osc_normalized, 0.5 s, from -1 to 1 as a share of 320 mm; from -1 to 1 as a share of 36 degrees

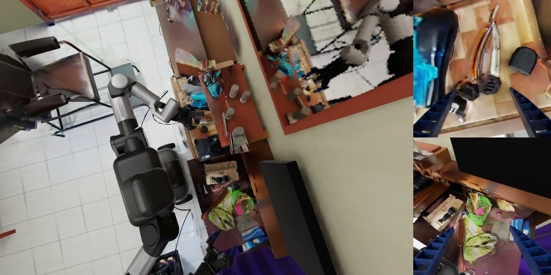R 240 -420 337, 74 30 -60, 37 -93 0, 102. L 309 279 177, 39 -11 -91, -28 -96 0, 97. Camera 300 3 1360, 3 11 -99, 93 -36 -1

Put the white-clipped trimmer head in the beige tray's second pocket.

[0.000, 0.000, 0.000, 0.000, 0.000, 0.000, -1.00, -0.043, 0.009, -0.002, 0.000, 0.000, 0.000, -0.91]
